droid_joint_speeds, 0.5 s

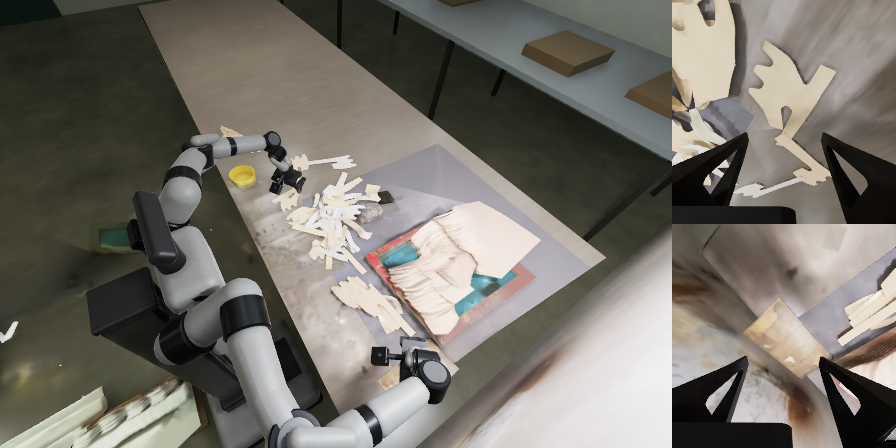R joints -30 85 -27 -98 -22 -51 -69, 382 -412 138, -1 0 -100, 63 77 0, 89. L joints -46 61 -45 -68 -56 -56 -44, 436 435 61, 7 7 -100, -53 85 2, 89. Camera 108 -475 1046, 32 52 -80, 86 -52 1

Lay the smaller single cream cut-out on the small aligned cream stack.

[0.00, 0.00, 0.00, 0.00, 0.00, 0.00, 0.00, 0.01, 0.03, -0.08, 0.12, 0.11, -0.22, -0.12, 0.12, 0.01]
